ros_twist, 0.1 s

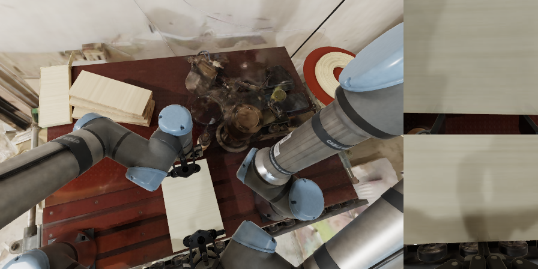R -74 -44 65, 12 -4 -99, 0 -100 4, 0. L 219 -44 57, -12 -5 -99, 0 100 -5, 84. Camera 83 -1 748, 30 -19 -93, -24 -96 12

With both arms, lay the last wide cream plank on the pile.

right_twist: {linear: {x: -0.005, y: 0.002, z: -0.003}, angular: {x: 0.00, y: 0.00, z: 0.00}}
right_gripper: {position: 0.000}
left_twist: {linear: {x: 0.000, y: 0.001, z: -0.005}, angular: {x: 0.00, y: 0.02, z: 0.00}}
left_gripper: {position: 0.083}
